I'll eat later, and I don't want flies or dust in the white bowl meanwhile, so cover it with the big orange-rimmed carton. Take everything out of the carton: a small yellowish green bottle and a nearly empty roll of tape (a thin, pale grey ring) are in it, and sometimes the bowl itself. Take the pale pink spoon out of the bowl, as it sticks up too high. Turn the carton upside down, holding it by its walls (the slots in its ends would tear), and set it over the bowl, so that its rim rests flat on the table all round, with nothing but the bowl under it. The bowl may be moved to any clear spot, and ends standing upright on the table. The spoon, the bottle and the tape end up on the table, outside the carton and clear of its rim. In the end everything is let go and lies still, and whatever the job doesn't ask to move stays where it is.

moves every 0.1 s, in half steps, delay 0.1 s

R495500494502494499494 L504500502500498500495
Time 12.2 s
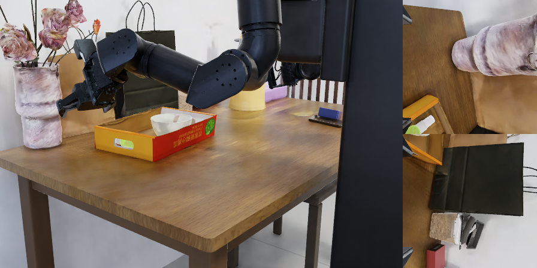C515 R525560640417525549550496586107e636519563 L420568543455561566583500556107e522530476

R491502489505488496494 L506502505499498498495
R479504476508474491489e532492571 L517504512496496498490e498496484
R470506465511462489493e536490593 L523502517494494499493e498496481
R463506458515452486490 L533502520492494499490
R460506455515448486493 L535504523492492496494
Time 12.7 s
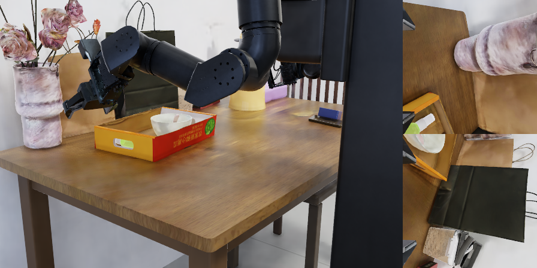C515 R521561634410529533531489594095e640517575 L423569545453563562580502560096e522530475

R461504456516448485490 L536504528495492496491e504500502
R461506459516450485493 L534502527495492496494e499500496
R460504458515450486490 L534504522490494497490
R460504458517450487493 L534502527493494498493
R460504460517450487490 L533500530495492496490
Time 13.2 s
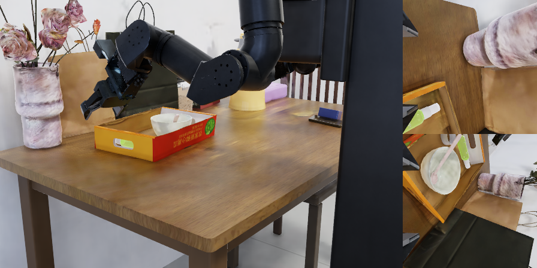C515 R511563621408539494483476596081e638517594 L432570550450569553575504566084e524530476

R460504460515450486493 L532500526495492496494e501502512
R458502462516450488490 L532500528495492496491e497502510
R458502462517450487493 L530502522492494499494
R458500462517450487489 L532500528493494498490
R456498463517450489493 L534500527495492496493
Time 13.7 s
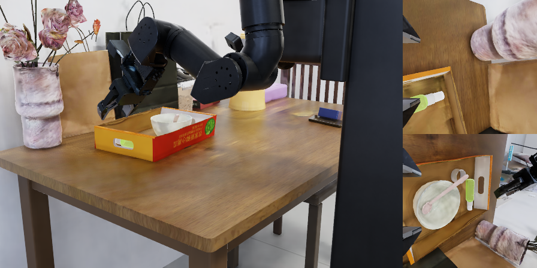C515 R503566608425554461440470574066e625517610 L440572555449574544570507571071e526531481

R454500463517450489490 L532498528496492498490
R452500461516450488493 L532500528493492498493e504502522
R451498459514450489490 L534502527493492498491e496500518
R452498461514450489493 L528500524493492498494
R452498461516450488490 L532504526495492496491
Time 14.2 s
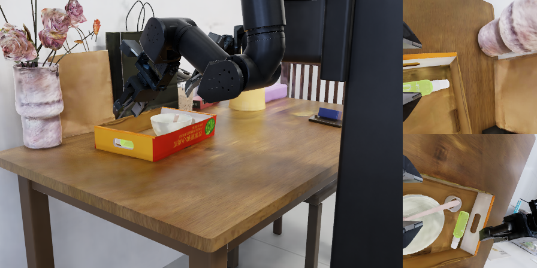C515 R494568597456568441410473535052e603518620 L447572561447577534564510576058e528532488

R451498459516450488493 L531504527495492496493
R454498463515452491494 L529504521492492496494
R458498465514456492500 L526504520493492498500
R467496477510470493500 L518502517496496498500
R476496485506480495500 L513504510
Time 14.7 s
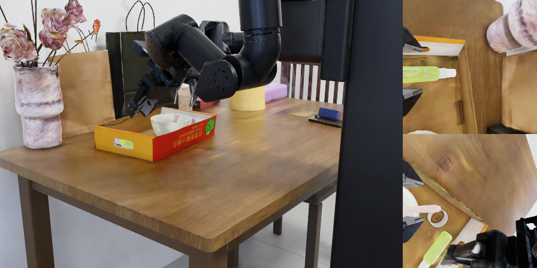C515 R486569587490578438402481493042e577515621 L455573566447581526558513580049e526532491

R488498494503492498500 L504500505
R493500498 L504500505
hold
hold
hold
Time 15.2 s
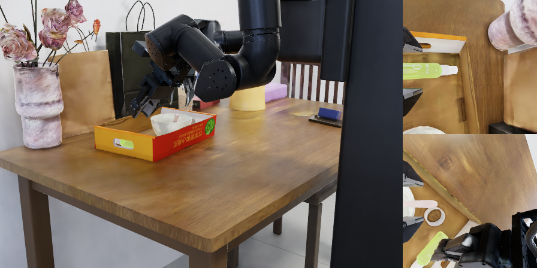C515 R484569586495579439402483487042e571513620 L456573567447581525558513580049e525532491

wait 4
R501506494 L496512501500498500500
R499512488 L491522502
R497524480 L485546504
R496534472 L476562505e452498474
R500536470 L475570504e445496474
R499534473 L469570499496498501500
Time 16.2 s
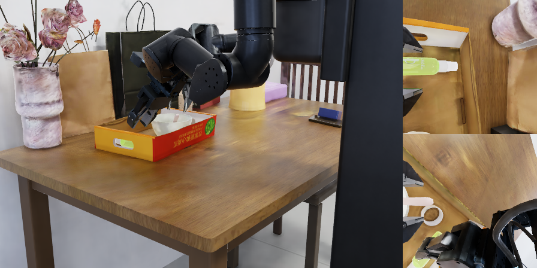C515 R482574582494580440402483487042e569513618 L453583569447581526557512581049e521532489

R501528479 L480554503
R502522486e495496504 L487540503e467496493
R503514490500502500489e497494510 L490524500e463494485
R503510500502500499489 L489516496
R501504502500500500477 L494506499498502501486
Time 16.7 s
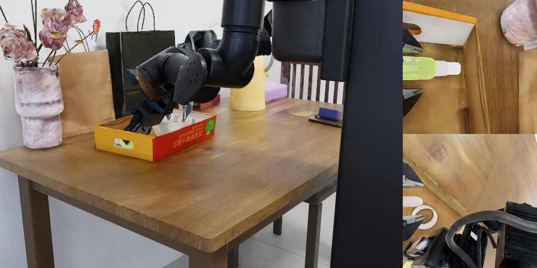C515 R482579578494579439402483487036e567514616 L449594570447581524556512582049e513531487

R501500502500500500482 L497500500498502501486
R500498500500500500480 L499498498498500501478e477496487
R500498500500500500488 L499500498500500500485e475494484
R501500502500500500493 L495500496498502501491
R501500502500500500493 L496500495498500501491
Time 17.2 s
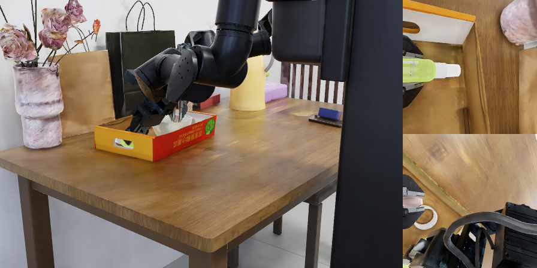C515 R482580577494579439402483487014e567513616 L449594570447581524557513581032e509530486

R501500502500500500493 L498500497498500501491
hold
hold
R502492499504500499490 L502488499504500499490
R502486496508500501490 L499474498508500497490
R503468485515500506490 L496446498514500495490
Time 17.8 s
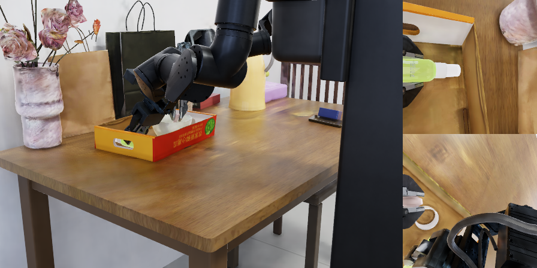C515 R482578578494581441402483487014e568513617 L449593570447581525557511581032e509530485

R507456480522500506490 L494424499521500494490
R508446474523498507490 L492414496524500495490e490492460
R505446474523498507490 L495414494522500493490e488492464
R504462479518498507490 L492436493515498496490
R502474483511498504490e500492510 L495456496509498498490
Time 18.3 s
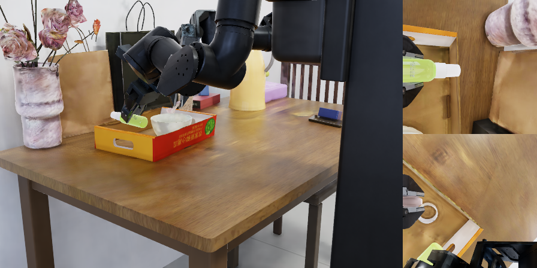C515 R483568574489590458403481484014e572514619 L448575570453579539557493582032e508529478

R502488493e497492510 L499480498
R499492498 L498490501e492496493
Le492496493
hold
hold
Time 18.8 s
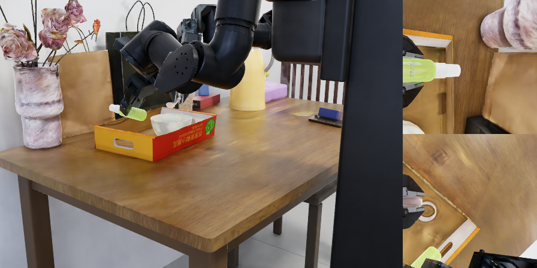C515 R483566573489592462403481483014e572513620 L448571569453578541557491582032e507528476

hold
R503496513501502502490 L493498490500506500490
R506494528504504502490 L487496483498510501490
R515494562508508501490 L470492460495518506490
R520494588511512501490 L462488451493528508490
R525504612513516500490 L447494435490532510490
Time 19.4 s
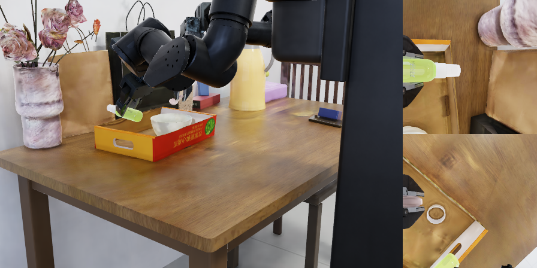C515 R485564581487593465403481485014e576512624 L445570565457578545565493575032e501524470

R529514616514518502490 L445500431490534510490
R531526620514518502490 L444516427489534511490
R533532618513518500490 L448528426487536510490
R531538620514518499490 L457544427488534507490
R531540620516518501490 L458552432489532509490
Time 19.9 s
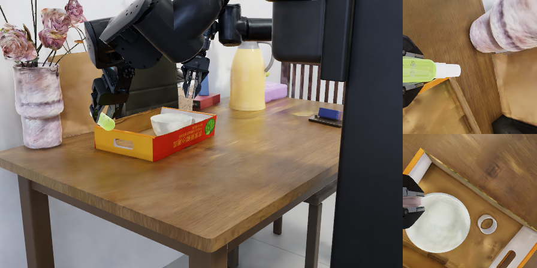C515 R492569609481596479402480498014e587508632 L431573549466579552586504551032e486509453

R530550611514516499490 L463562435488528507490
R530560605513516500490 L464564437489526506490
R527572590510514500490 L471560452494522505490
R527580580509512498490 L477556460492516503490
R520576555508508497490 L489546479496510501490
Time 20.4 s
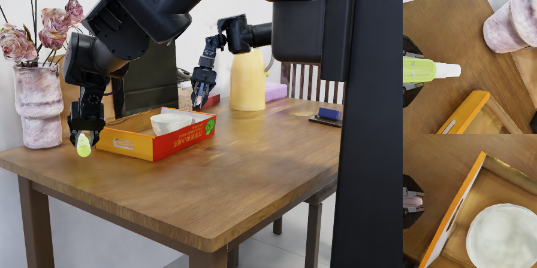C515 R498583635478597492403478508014e593506634 L422587535473580553595512529032e482501448

R514568532505504496490 L494536492
R506550511 L500528500e511520511
R502536503e491514485 L503520500e510518510
R498520497e495512486 L501510502
R499512496 L502508499
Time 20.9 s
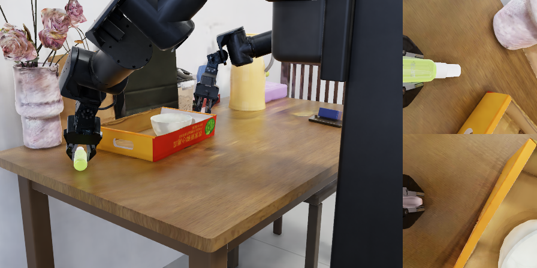C515 R500596642479598496403480510014e590508632 L421594533475581553596513526031e482504451

R499506498498502501527 L502504499500500500528
R500502500500502503527 L502504499500500500528
R499502498500500500522 L503502500500500500522
R502502499500500500506 L503502500500500500506
hold
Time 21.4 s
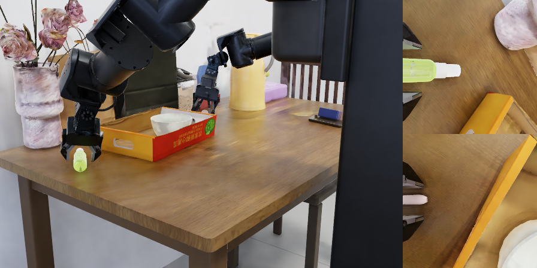C515 R500597641479598496403479511040e590509631 L421594533474581553596513526058e483504451

hold
hold
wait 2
R500494500 L503492498
R501490502 L504482495
R504480502 L505460486
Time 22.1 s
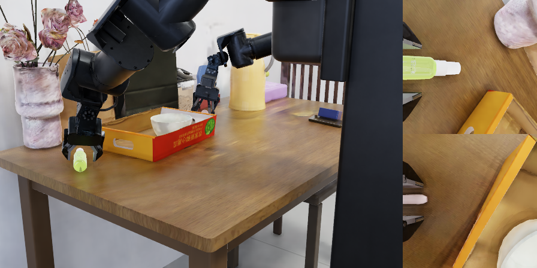C515 R500597641478597496403479511040e591509631 L422594533475581553596513526058e483504450

R506474501 L507444482500502500500
R506466501 L518442494499514498500
R507462500 L528450504499526498500
R504462492497498500500 L542460525499540496500
R501462482493498500500 L549472538499550496500
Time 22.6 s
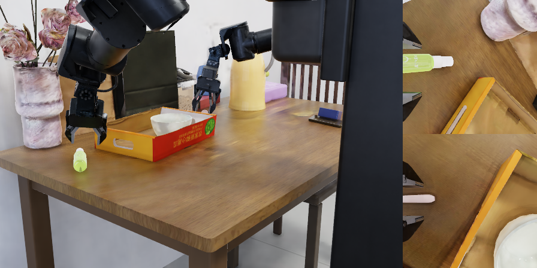C515 R501589641479598496403479511040e594507633 L427582533483581556599511513058e480495444

R496462468491496502500 L551474549501554494500
R493462458490496503500 L549474551501556494500
R493464448487494503500 L547476552501556494500
R493466448485494504500 L547476555501554494500
R491468446485494504500 L547476555502554493500
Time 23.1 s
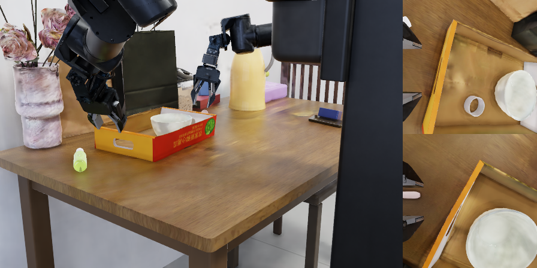C515 R500580631477596486403478509040e596506634 L442576544517582555593505463058e475495450

R493470445484494502500 L547476555504556495500
R492474440484494502500 L546484553502556496500
R488476439485494504500 L544488554501554494500
R488484436484492502500 L545496556501554494500
R490490435482492503500 L545500556501554494500e492536595
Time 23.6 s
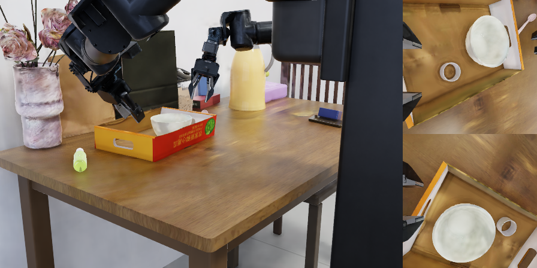C515 R498573617476593472403477507040e597508633 L456573557547579539563501422058e471501465

R489502440484494502500 L545504551501552494500e496532596
R492510443487494503500 L541506550502546493500
R494512459490496503500 L524504535502532496500
R498512471493498500500 L513502523502520499500
R500508487 L502502509498508501500
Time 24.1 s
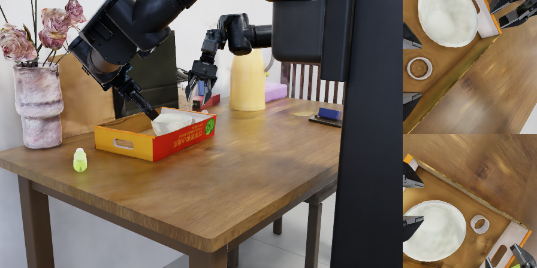C515 R496573605475589461403475505040e595510630 L467574567562576518527500404058e470507485

R500504490
R501502494
R501502494
R502502496
R502502496
R502502496
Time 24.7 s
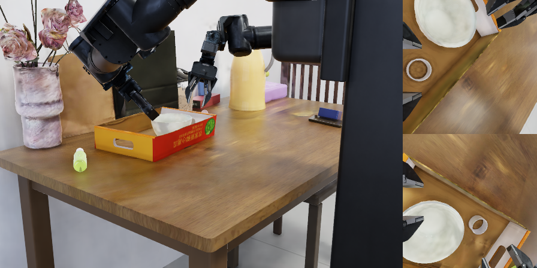C515 R496574604475588460403475506040e595511630 L467574568562576516525499403058e470507487

hold
hold
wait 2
R496506495 L503510500500500500507
R494514492 L508520501500500500507
R489530483500498500494 L518546504502500499507
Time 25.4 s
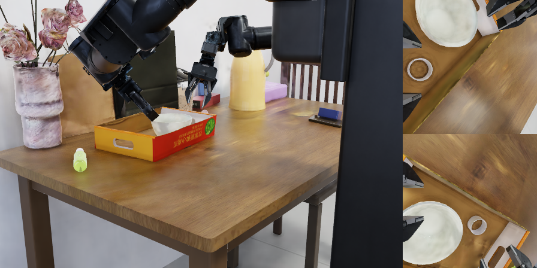C515 R496575603475588460403475506040e594511629 L467575568562577516525499403062e470507488

R486542478500498500494 L525566506
R486544475 L528574504
R487540480 L528570504
R489530486 L522554503
R493524490 L517540502
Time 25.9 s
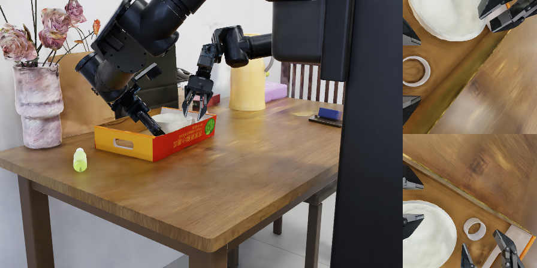C515 R493585598476588459403475505035e590514625 L472590570562577516525500403067e474511495

R494514495500500500491 L510526503
R496508498500500500491 L507516502
R497502500500500500478 L502506503500500500480
R498500501502500499482 L501500502500500500481
R500498503503500500478 L501498502500500500474
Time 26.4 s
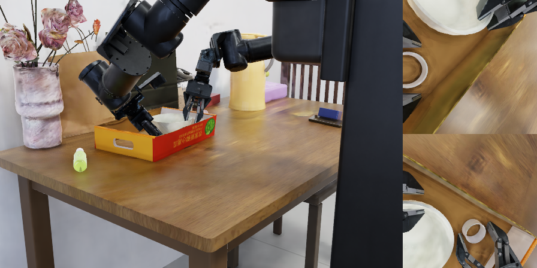C515 R492587597476588459403476505017e588515624 L474595570563576516525499403056e476512499

R500498503501500502487 L501498502500500500484
R501502502500500500494 L500500500500500500491
R501502502500500497494 L500500500500500500491
R501502502502500499494 L500500500500500500491
hold
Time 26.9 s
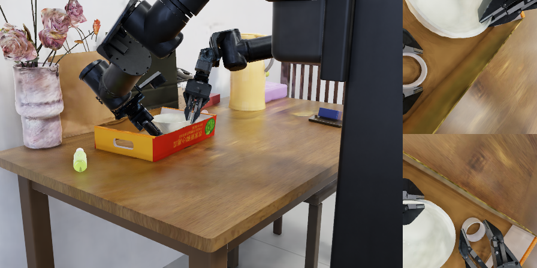C515 R491587597475588459403475505006e588515624 L474595570563576516525499403045e476512498

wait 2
R503488500 L499486498
R503474500 L499474498
R500442500 L494448499
R491412502 L494428499
R487396503 L492416499
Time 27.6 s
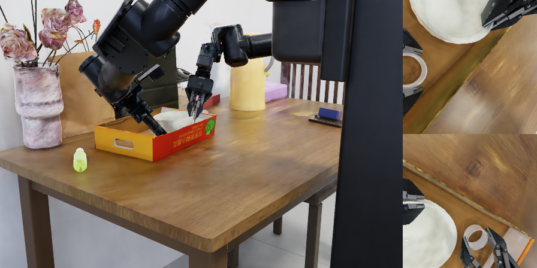C515 R494581596478589460403478505006e590514625 L473588570563577515526498403045e474511493

R485396504 L494416499
R487420503 L494438499
R487440503 L496458501
R492468503 L498480501
R490480503 L500492503
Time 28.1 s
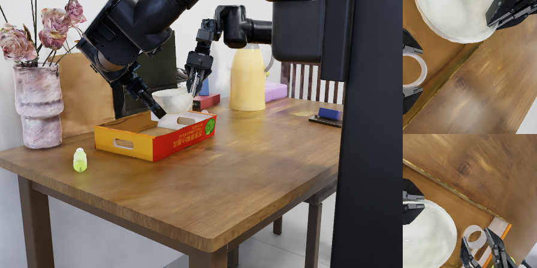C515 R493565596477589460403477505006e591512629 L472573569563576515525499403045e471508485

R491488505
R491488505
R492488503
R491488502
R493490500
R496494501
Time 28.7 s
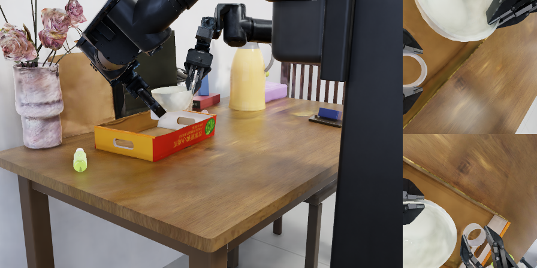C515 R492563597476588460403476505006e591511629 L472572569563576516525499403045e470508485

R497496500
hold
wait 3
R511498489498496501495 L493498485500494500490
R523494477498492501495 L487494470500488500490
R556494455500480500495 L470492435500472500490
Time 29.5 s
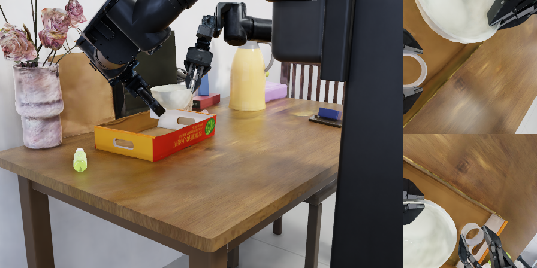C515 R493561595476588459403475503006e592511629 L471571568562576518528499404045e470506481

R580492433500472500495 L460488412500462500490
R599500416498466501495 L449492385497454500490
R607506410500464503495 L450496379497450500490
R607532413498464501495 L450524379497454500490
R601552418498466501495 L456546387497458500490
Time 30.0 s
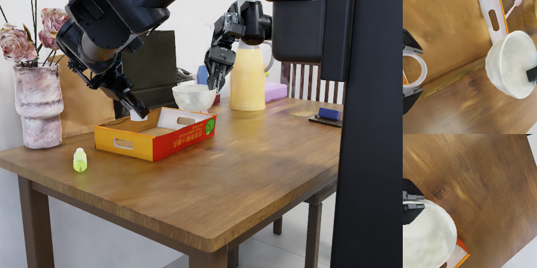C515 R512560578484587453407471478006e603510630 L459569546551576541562501421045e472497456

R589582432499472498495 L467580404496464498490
R578596437499476498495 L471600416494470499490
R561598455499482496495 L483600442496478498490
R548588463498486497495e508522471 L491590459498486497490e529552518
R525564480499494498495e503520475 L497564480499492498490e521546521
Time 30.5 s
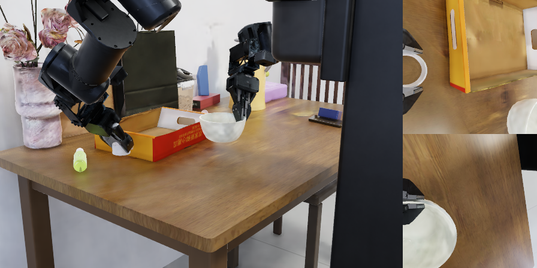C515 R529579563493587451415469458006e609512627 L450587527539576551580500440045e477496448

R516546488 L500544490
R505526494 L499522498
R506516495 L498514501
R506510495500498497530 L499508498500500500528
R506508495500498497530 L500506497500500500528
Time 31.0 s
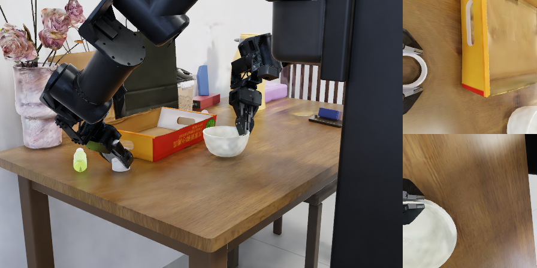C515 R531587561494586450415469457008e609515623 L450595526538576552582499442047e480502451

R506506498502500499523 L500504497500500500522
R507506500502500499506 L502502499500500500506
R509506498
R510508500
R508506501
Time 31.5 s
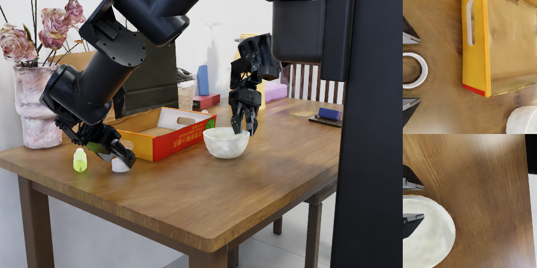C515 R531587561494586450415469457034e608515623 L450596525538576553582499442071e480503452

R506504501
hold
hold
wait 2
R501490504 L499496498
R500482507 L498492497
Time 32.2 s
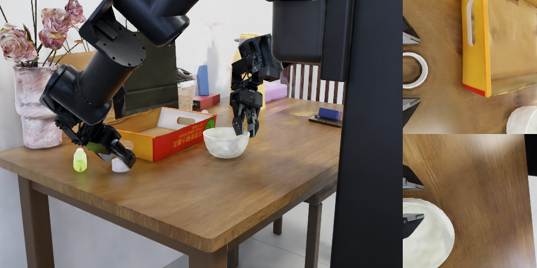C515 R532587561495587451415470457034e609515624 L450596525538576552582499442071e480502451

R496462521498502501509 L495480494
R494448532498504501509 L493472490
R477446558498514497523 L490466487
R463452574495524494518 L490464487
R443466600493536490529 L491464492500500500507
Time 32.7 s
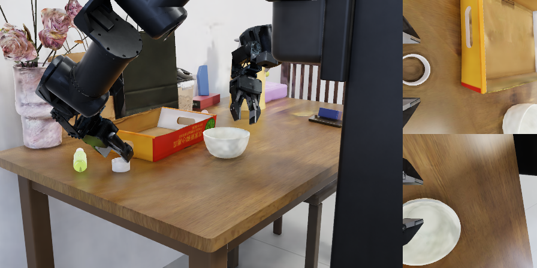C515 R531578568494585448412471463052e611511627 L449590523538576553582499442071e479499448

R433476612489546489520 L492466496500500500507
R424482624490550487529 L491474515500500500514
R423482623487550487520 L489480531500500500510
R420486619487550487524 L487486555501498502515
R420490619487552487515 L486490567501496502511
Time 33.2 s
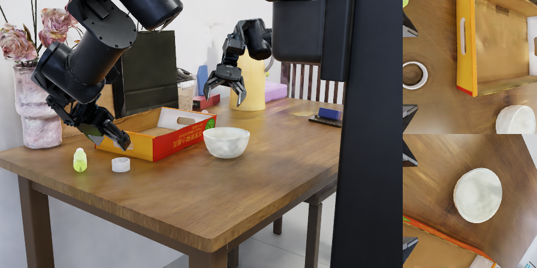C515 R515573596483581444402482504093e608508631 L446584526537577552582499443087e478496448

R422502615487550487510e453514491 L489490571503498500516
R424512614487548487500e440516488 L486490571503498500511
R432530595487544490500 L486492567502498499509
R439540585490538493500 L485492559502498499500
R457538556494524495500 L487494543
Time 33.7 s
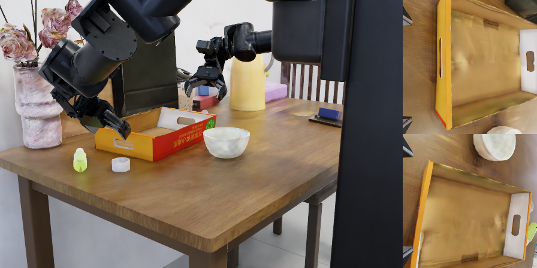C515 R499578623470578445411497545106e596511629 L443583542536576553584499445105e476502456

R470526533496514498500 L492496529
R483510513497506500500 L497498512
R491500505 L499498506
R492494499
R493494498
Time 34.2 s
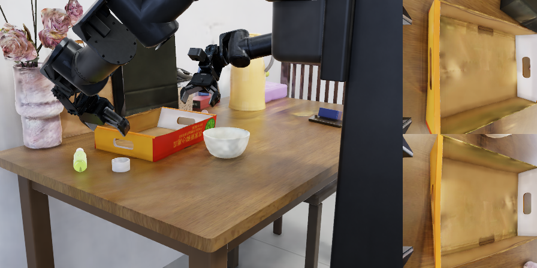C515 R495584629466577446415500553106e588512628 L442583546536576554584499446106e475503460

R496496498
R496496498
R496496498
R497498500
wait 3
R496526495 L502526506
R494552489 L504552512
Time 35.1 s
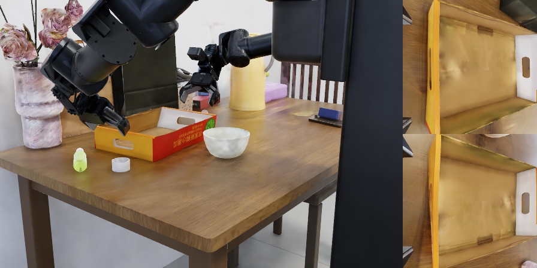C515 R494584629466577446415500553106e587512628 L442583547536576554584499445106e475504460

R491556479 L512554519
R488546474 L513542523
R483524475 L514522525
R486510475 L514510525
R486502478 L513502523
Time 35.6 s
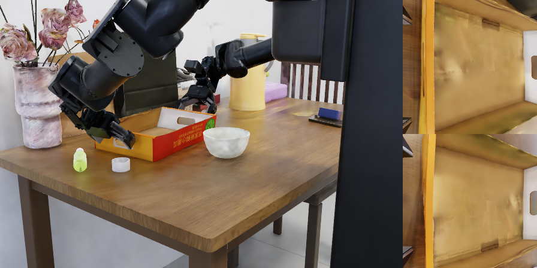C515 R491593624466577446415500553106e581514624 L445593551536576554584499446106e477509467

R487502477 L513498523
R490504477 L513498520
R490504477 L511498521
R493502480 L512496519
R495500481 L511494517
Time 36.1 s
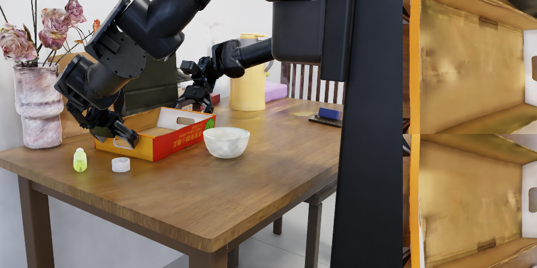C515 R488594622466578447416500554107e580514623 L447594554535577553584498446107e477510468

R495500481 L511494517
R495500481 L511494517
R495500481 L511494517
R495500481 L511494517
R495500481 L512494516
R495500481 L511494517
R497478480497498502500 L513472517
R495456476 L515450519506500498500
R498436468480498500500 L525430519511500481500
R503426458465498497500 L535424513513502467500
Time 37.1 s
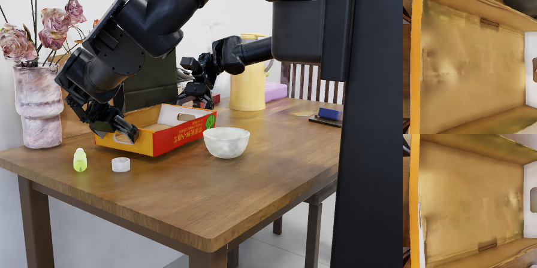C515 R489589621467577446417503555107e583514624 L447589554536577553585496447107e477508466

R509434453462500494500 L543430510511500461500
R514444449463502491500 L546440507508498461500
R518454451461502489500 L550450507510496460500
R518458451461504492500 L552454505512496460500
R516462452460506493500 L548458503511494461500
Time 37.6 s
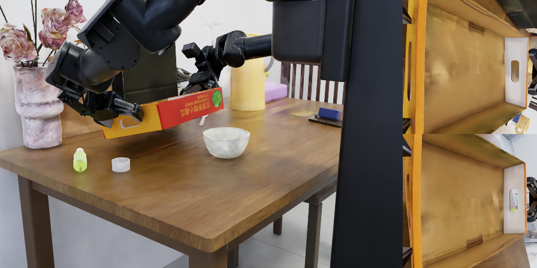C515 R495576615472560425421529553107e586514625 L455576550557559557581470450107e477506462

R517466454461506492500 L545462503510492460500
R518468458461508492500 L544464501510490460500
R520468460461510492500 L540466500508488461500
R520470460463512491500 L540468497508486461500
R521470461464512490500 L539468498508486464500
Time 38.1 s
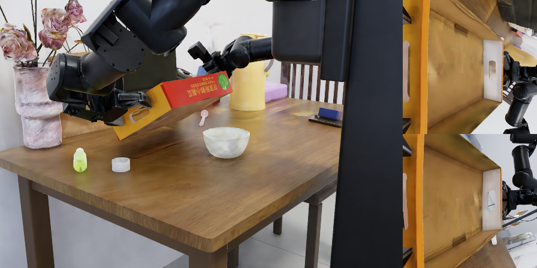C515 R502568609468536412430553547107e591516623 L462568547567535566571446456107e479507458

R519470463465514487500 L539470498505486464500
R520472464465514487500 L539470498505486464500e530510480
R519472465467516487500 L537470499503484465500e530510477
R518472468467516487500 L536468500503482465500
R517470469469516486500 L534468502500480467500
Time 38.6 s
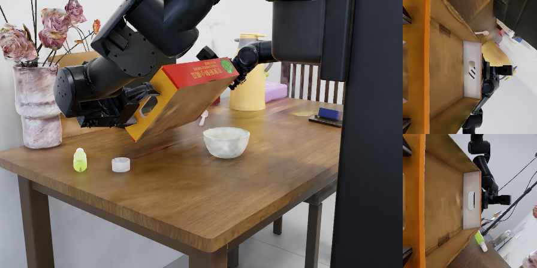C515 R507561604457513411445574538107e599518620 L469561544564512576556425464107e485507452

R517470467469518486500 L532468498497480467500
R518466468471520485500 L535466496497482467500
R520466470471520482500 L534466494497482467500
R519466473473518481500 L532466493496480468500
R519466473473518481500 L531466494491480469500
